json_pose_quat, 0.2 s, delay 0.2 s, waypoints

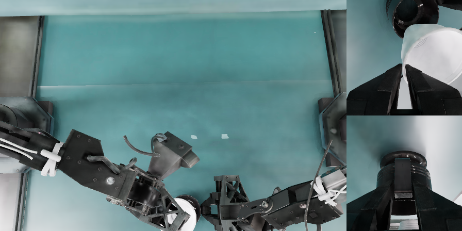R -191 -48 63, -1 51 -86, -100 -2 0, 15. L -180 55 161, -17 -23 -96, -55 -79 29, 2. Camera -158 15 811, 26 2 -97, -1 -100 -2
{"right": {"position": [-0.191, -0.048, 0.063], "rotation": [0.184, -0.691, 0.674, 0.186], "gripper": 0.015}, "left": {"position": [-0.180, 0.055, 0.161], "rotation": [0.138, 0.944, -0.297, -0.048], "gripper": 0.002}}

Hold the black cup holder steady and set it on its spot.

{"right": {"position": [-0.192, -0.048, 0.064], "rotation": [0.185, -0.691, 0.673, 0.186], "gripper": 0.000}, "left": {"position": [-0.175, 0.042, 0.141], "rotation": [0.142, 0.944, -0.295, -0.048]}}
